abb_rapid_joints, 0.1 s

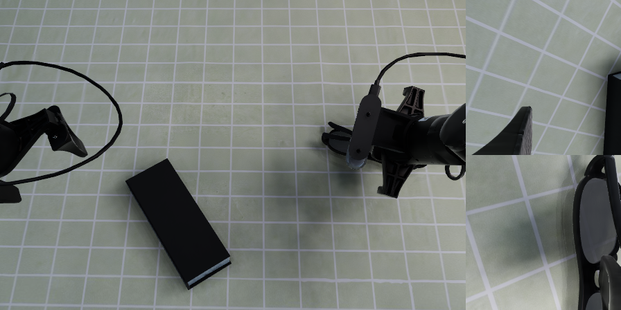R joints 12 96 -45 48 17 -110, 355 -177 34, 43 28 -86, 90 -24 37, 7. L joints 7 78 -51 -24 60 -10, 261 252 111, 16 -33 -93, 45 -81 37, 99. Camera -23 -7 707, 46 4 -89, 4 -100 -2
T_ROB_R: MoveAbsJ [12.0,96.1,-45.3,48.0,17.0,-110.3], vmax, fine, tool0;
T_ROB_R: g_MoveTo 7.3;
T_ROB_L: MoveAbsJ [7.4,78.3,-50.6,-23.8,60.3,-10.4], vmax, fine, tool0;
T_ROB_L: g_MoveTo 99.2;

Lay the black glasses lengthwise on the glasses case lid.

T_ROB_R: MoveAbsJ [11.8,95.5,-45.4,47.9,17.4,-109.9], vmax, fine, tool0;
T_ROB_R: g_MoveTo 3.3;
T_ROB_L: MoveAbsJ [7.5,78.3,-51.2,-24.3,60.6,-10.2], vmax, fine, tool0;
T_ROB_L: g_MoveTo 99.3;
